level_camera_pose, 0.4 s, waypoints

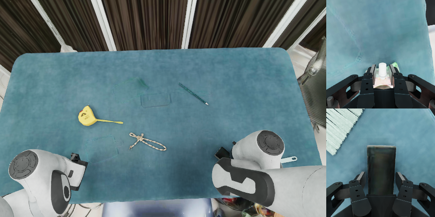R 276 855 109, -1 100 0, -67 -1 -74, 54. L -331 836 56, 0 100 1, -23 1 -97, 25. Camera 878, 0 93 36, 100 0 0
R569714277499600500433499426054 L417709264500600501477501403025

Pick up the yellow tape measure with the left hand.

R569714277499600499433498426074 L417709264500600500477500403044
